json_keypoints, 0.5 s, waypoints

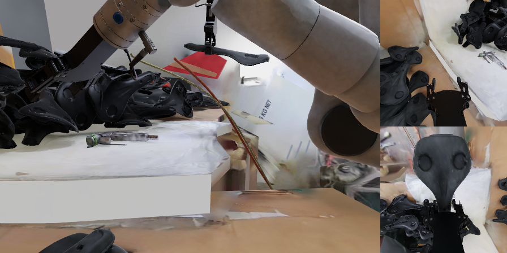R 322 -186 261, 5 -4 -100, -3 100 -4, 54. L 465 327 182, 79 -21 -58, -25 -97 1, 71. Camera 158 764 219, 22 -96 -19, -97 -23 0
{"right": {"points": [316.5, -180.8, 381.0, 323.1, -222.5, 262.8, 321.0, -148.9, 259.7]}, "left": {"points": [370.5, 352.4, 251.5, 453.3, 283.4, 182.0, 476.2, 371.0, 181.3]}}

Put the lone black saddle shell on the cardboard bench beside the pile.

{"right": {"points": [309.5, -76.2, 331.0, 286.9, -69.5, 212.2, 302.5, -40.6, 215.5]}}
